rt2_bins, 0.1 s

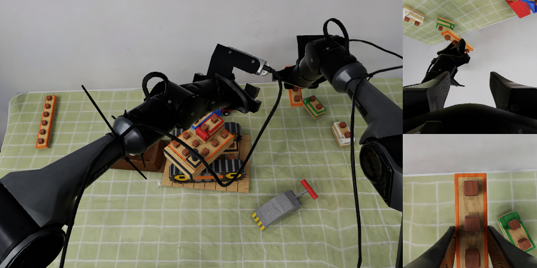R 552 -215 109, 45 1 -90, 0 -100 -2, 31. L 430 -60 241, 63 -54 -55, 61 79 -8, 54. Camera 13 -3 711, 54 5 -84, 1 -100 -5

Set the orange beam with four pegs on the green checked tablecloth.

0 128 128 140 129 123 128 211 135 137 126 130 129 133 115
